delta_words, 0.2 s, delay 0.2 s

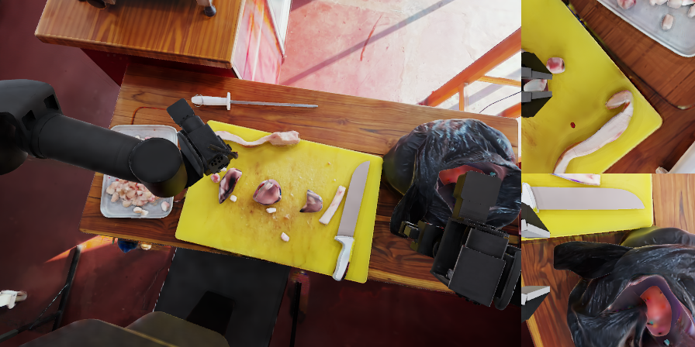R 347 548 -25, 25 96 14, 92 -19 -34, 54. L -108 651 148, 0 100 0, 80 0 60, 14. Camera 734, 0 98 19, 100 0 0

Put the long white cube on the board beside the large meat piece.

R right 0 tipaway 0 open 1 L right 59 up 1 near 23 ccw 4 close 2
